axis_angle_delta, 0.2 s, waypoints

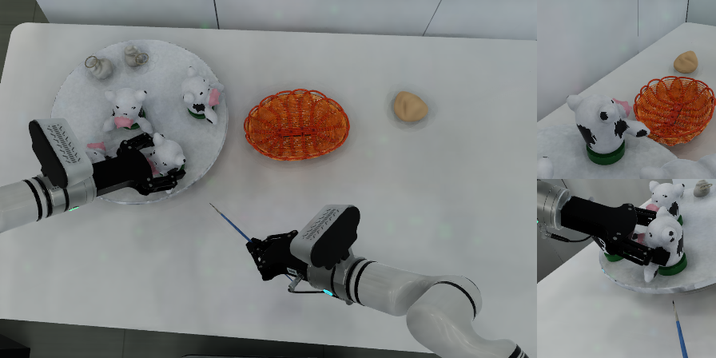R 283 19 103, 33 71 -63, 71 -62 -34, 3. L 422 163 121, 46 -69 -55, -84 -54 -3, 62. Camera 148 -3 925, 29 0 -96, 1 -100 0

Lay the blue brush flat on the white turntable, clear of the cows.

right position: 0.9 1.0 0.0; rotation: -0.94 0.15 -0.30 0.1; gripper: 0.0
left position: -1.2 1.9 1.6; rotation: 0.56 0.03 -0.83 0.2; gripper: 6.3
